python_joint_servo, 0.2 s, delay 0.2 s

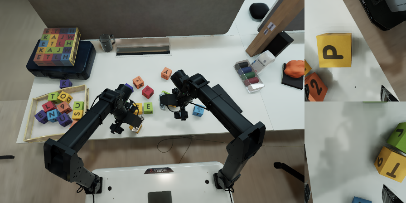R joints 28 108 98 -73 -7 -60, 327 -96 140, 0 18 -98, 100 0 0, 74. L joints -27 99 79 -71 8 95, 272 146 111, -10 -14 -99, -86 51 1, 76. Camera 32 31 886, 41 -1 -91, -4 -100 0
right.servo_j([0.491, 1.884, 1.715, -1.273, -0.122, -1.053])
right.gripper.move(0.074)
left.servo_j([-0.471, 1.719, 1.384, -1.233, 0.147, 1.656])
left.gripper.move(0.076)

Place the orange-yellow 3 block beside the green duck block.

right.servo_j([0.287, 1.637, 1.444, -1.281, -0.147, -1.275])
right.gripper.move(0.075)
left.servo_j([-0.529, 1.784, 1.393, -1.161, 0.149, 1.580])
